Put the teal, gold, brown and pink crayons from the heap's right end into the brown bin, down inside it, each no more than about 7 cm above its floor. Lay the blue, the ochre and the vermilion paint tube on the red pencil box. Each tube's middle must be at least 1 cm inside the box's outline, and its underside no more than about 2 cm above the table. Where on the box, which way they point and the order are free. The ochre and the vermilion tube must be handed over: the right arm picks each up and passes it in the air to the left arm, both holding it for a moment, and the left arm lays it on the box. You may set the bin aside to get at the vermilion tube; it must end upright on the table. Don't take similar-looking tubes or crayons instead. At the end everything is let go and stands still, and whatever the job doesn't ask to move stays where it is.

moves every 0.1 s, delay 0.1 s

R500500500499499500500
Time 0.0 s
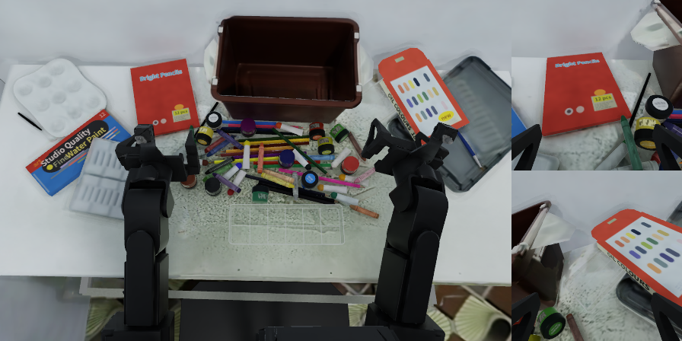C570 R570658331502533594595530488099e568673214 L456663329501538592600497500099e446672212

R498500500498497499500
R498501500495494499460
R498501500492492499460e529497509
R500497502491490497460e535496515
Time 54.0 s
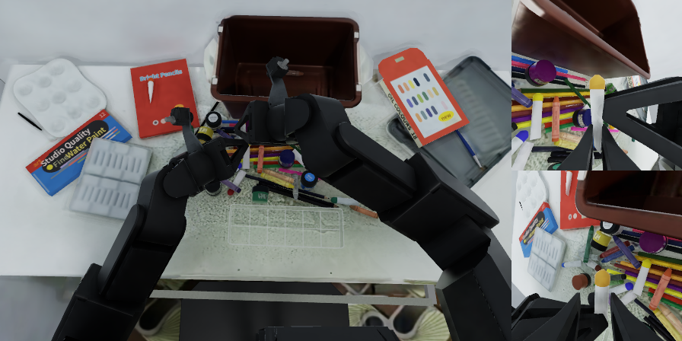C570 R495648323437575522578558523025e588638284 L497652319567543560561421489007e423662235

R533491500507489497500 L477507514497498513500
R532497501507487497500 L471508520496498517500
R531502502507486496500 L470508521496499519500
R531505502507486496500 L469508522496499519500
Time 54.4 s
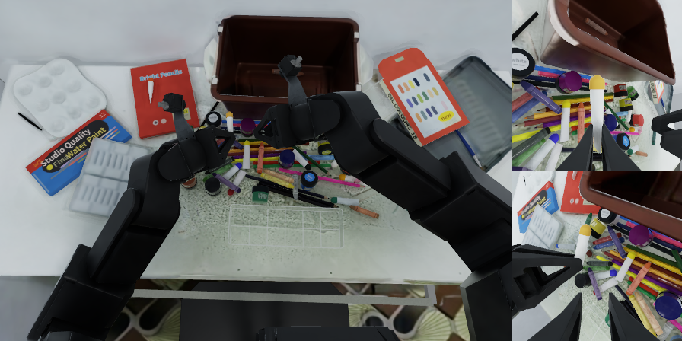C570 R504646320435575515572554544023e600633282 L489654324558558558574433494007e418656244

R532507503506486496500 L467510521495498519500
R533510505505487495500 L469511522495498519500
R533511507506487494500 L469511523496498518500
R532510506506487494500e526477496 L471511526495498517500
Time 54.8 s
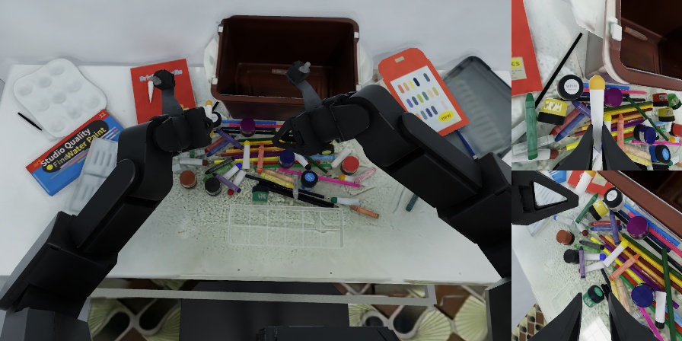C570 R512647318434575506559546567023e610629279 L478657332541574553588452499007e410646256

R533511505505487494500e525475496 L471513527495497517500
R534513505506486493500 L473512530496497516500e498479523
R533512505506486494500 L473514528496498515500
R532512504505486495500 L473514529496497515500
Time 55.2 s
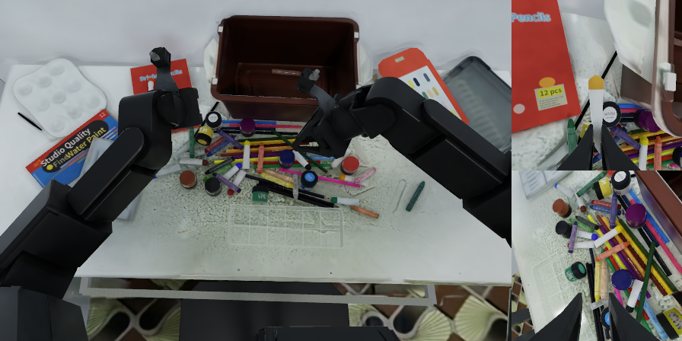C570 R520649317437578497540535584023e617622278 L469661342524584549596472502006e409637266

R533512504505487494500 L473513529495497516500
R533512505505488494500e514477499 L474513528496498514500
R532511504506487494500e513476501 L475514528496498513500
R534510505506486494500 L479520522497497510500e506487515
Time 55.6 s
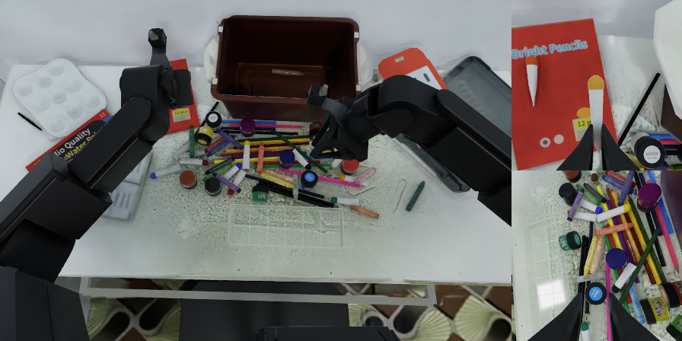C570 R529653315443582489519526595023e621617277 L459665353506589544600491505006e409629273

R532511505506486494500 L485521520498498506500
R532512504506487494500 L491522511497500503500
R533511505506487494500 L494521507
R534510505506487494500e508482501 L499518502
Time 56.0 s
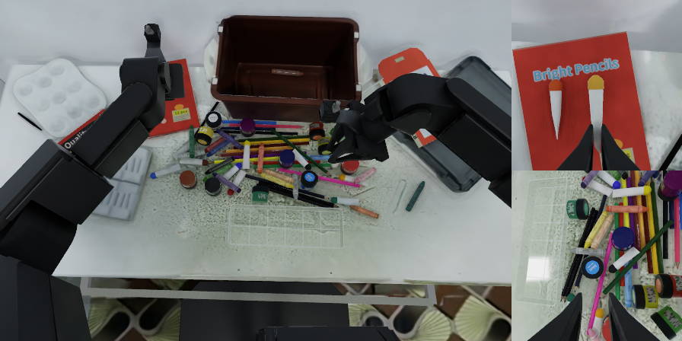C570 R537656314449584482493517598023e622612278 L452672360498590543600500507006e411627277

R533510505507487494500e507482501 L503516499
R534509504507487494500 L504513497
R533510503506487494500 L504512497
R531510503506487495500 L504508498
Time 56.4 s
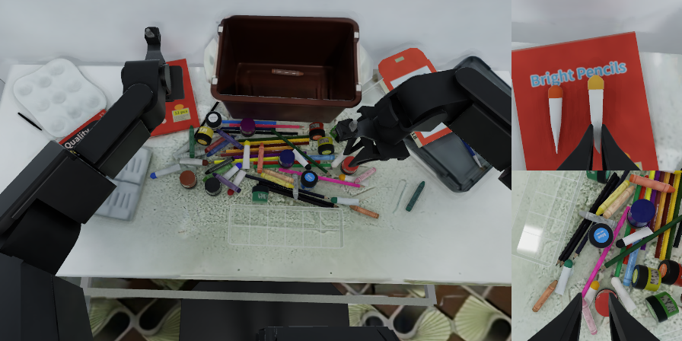C570 R547659313459589480469508595023e623608279 L452675361497590543600500507006e412628277

R530507504507486496500 L504506497
R526509504506489497500 L505505497500500499518
R521512504505491497500 L505505497500500499518
R516518500502494498500 L505502496499501499512
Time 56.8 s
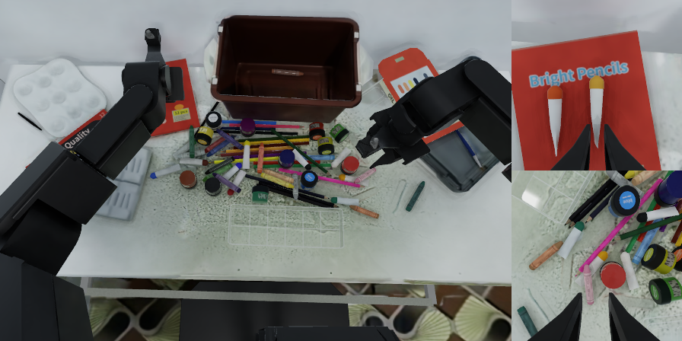C570 R557662313469593481449500586023e624609279 L451676361497590543600500507016e412628277

R507518500501497499500 L506498497
R504508500 L504489498
R505506500 L504482498
R503503499 L503478499
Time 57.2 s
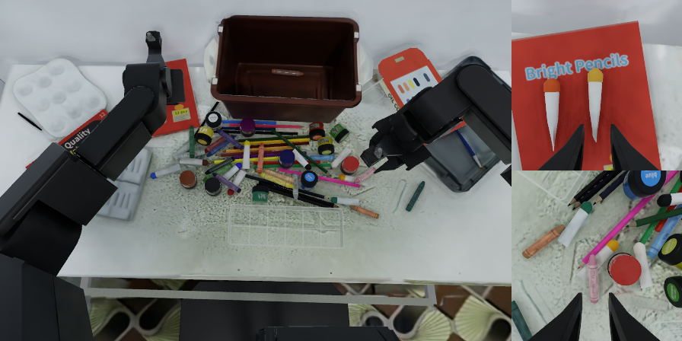C570 R560669314471594481446500584023e624610278 L453676359498592540600499507023e412628277

R503504499 L501478501
R502503500e503490502 L497484501
Re503487503 L495488500
R506498500 L496489499
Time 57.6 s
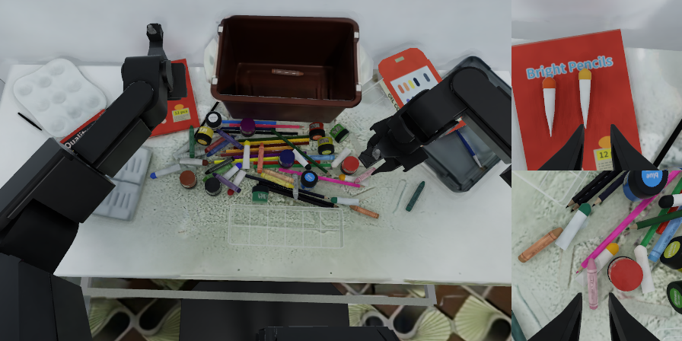C570 R559670313470593480445500584023e624610278 L455671359499591541600498506023e411626278

R506497501 L496487500
R507500500 L496486501
R507500500e505483502 L496487500
R506499501e505479503 L496489500e493488503
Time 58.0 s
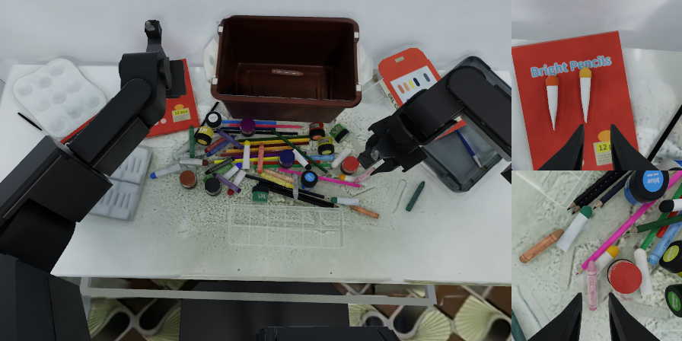C570 R558670313470593480445500583023e624607279 L455668358500591540600497506023e410625278

R507497500 L496493501e494489502
L495494501
R498500499 L496497500
L496498499
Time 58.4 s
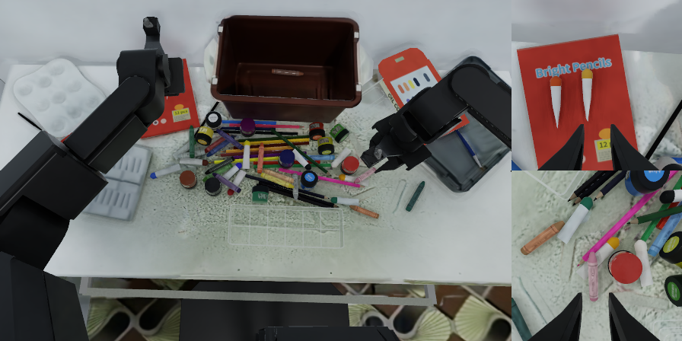C570 R560669314472594482445500583023e625603280 L454666358499591541600498507023e409623279

L496498499
R501502499 L497498499
R502502500
hold
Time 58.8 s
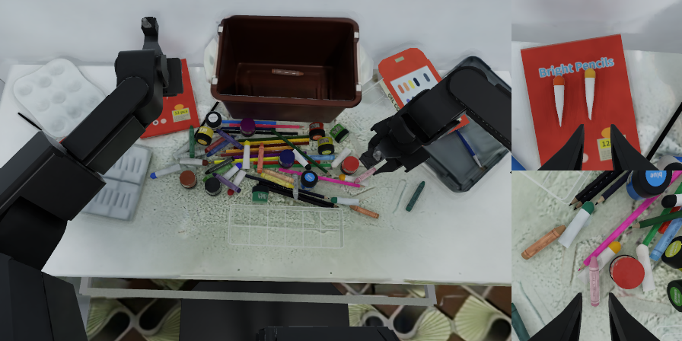C570 R560670313471594481445500583023e625603280 L454666358499591541600498506023e409622278

hold
hold
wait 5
R501503501500499500500
R503507501
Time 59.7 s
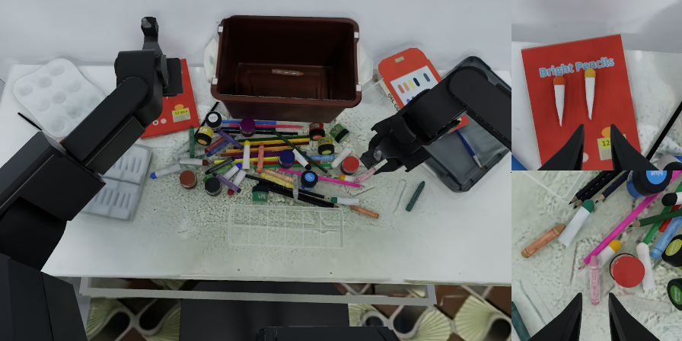C570 R561670313473594481444500583023e625603280 L453666358499591541600498506023e409622278

R499510501500499502500
R498513500499498502500e497503502
R493512496498499503500e497495505
R498510498
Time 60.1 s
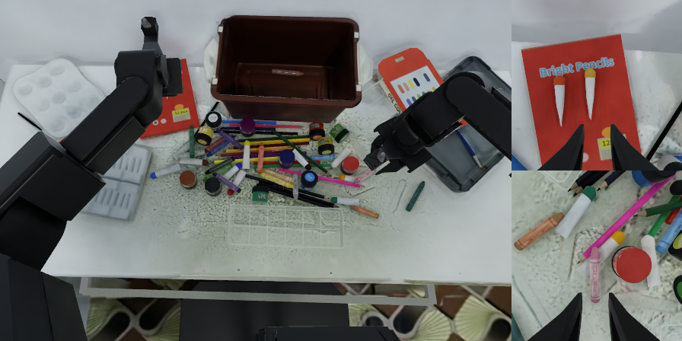C570 R562674314471594481443499582023e625605279 L453666358499591541600498506023e409622278

R496506501
R495507499
R496509498e496489508
R496509499e495485509
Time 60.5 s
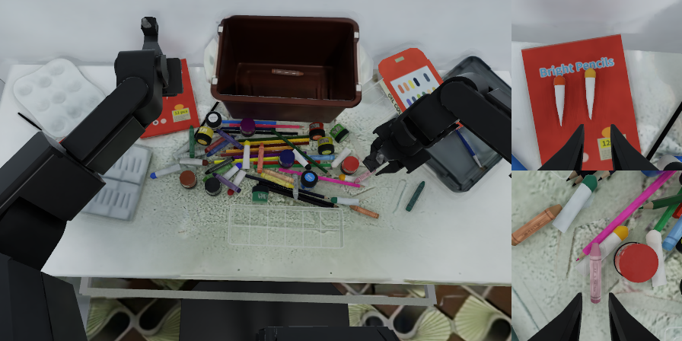C570 R562676314471594482443498582023e624603280 L453666358499591541600499506023e409622278

R501508498499498498500
R498506501
R497507499
R497507499e495493506
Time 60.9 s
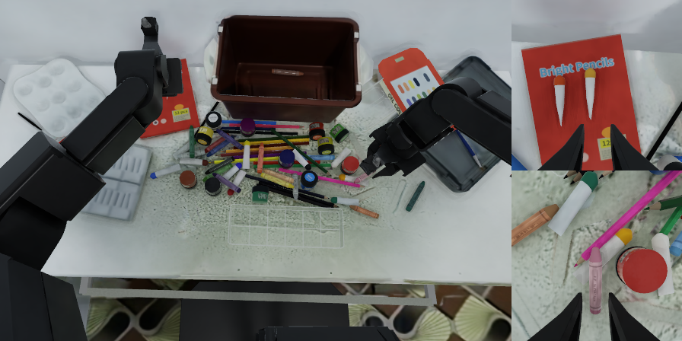C570 R562678314471594481442499582023e623600282 L453666358499591541600499506023e409622278

R497507498e495491507
R500503499499499498495
R496501499499500500495
R495501499499500501490
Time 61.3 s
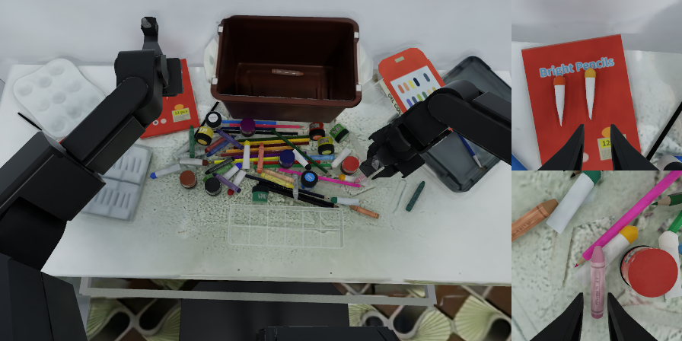C570 R562680314472594481442499582020e623598283 L453666358499591541600499506023e409622278

R496501499500500501491
R496501499500500501493
R496501499499500501495
R497502499499500500495
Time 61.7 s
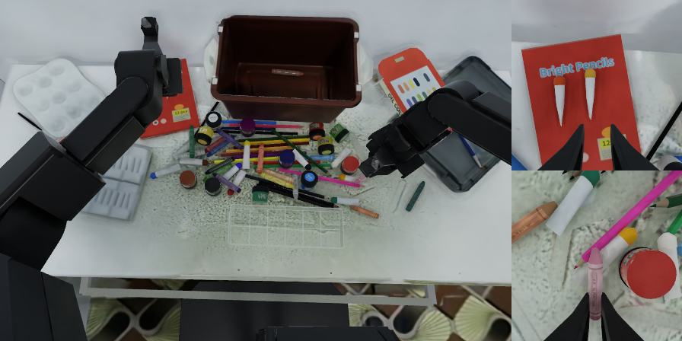C570 R562680314472594481442499582009e623598283 L453665358499591541600499506023e409622278

R497501500500500500495
R496500499500499501505
R497500499
R498500500
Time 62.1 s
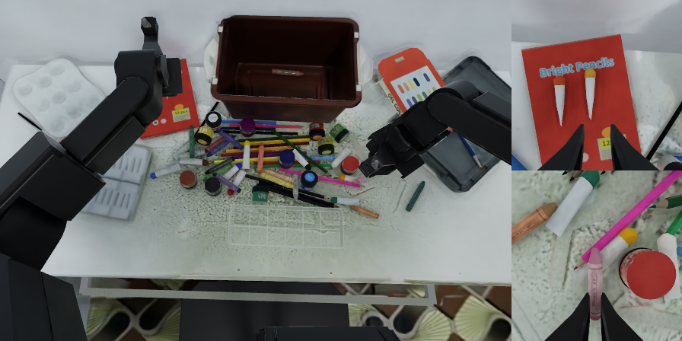C570 R562680314471594481443499582009e623598283 L453665358499591541600499506023e409622278

hold
hold
R500495501
R500490501
R498477503500503500500
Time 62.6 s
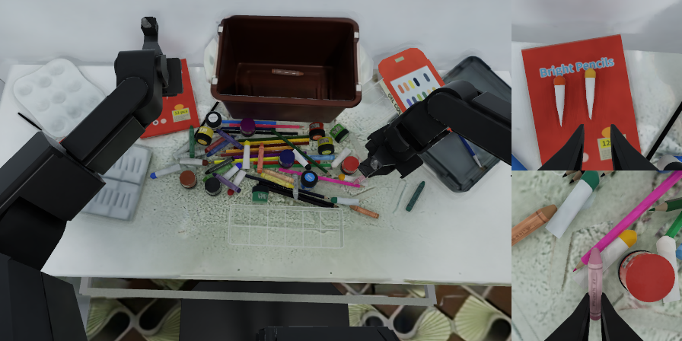C570 R562680313472594480442500582009e622597284 L453665358499591541600499506023e409622278

R496463507501504501500
R495450515503506502500e504463502
R493443517503509503500e504455501
R499446519503510499500
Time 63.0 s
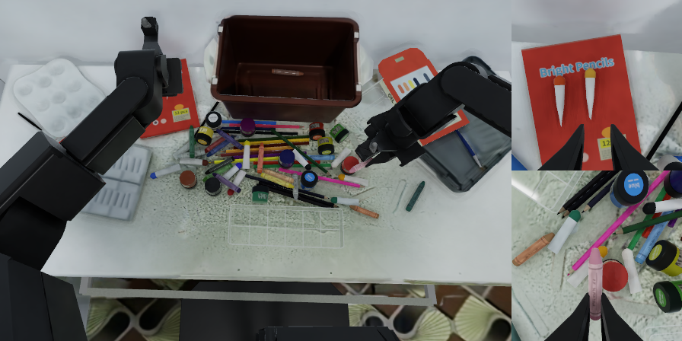C570 R556662318467593483449498586009e622588285 L453665358499591541600499506023e409622278

R497451517502512501500
R495463521502513501500
R492469523502513501500
R489484525501513501500
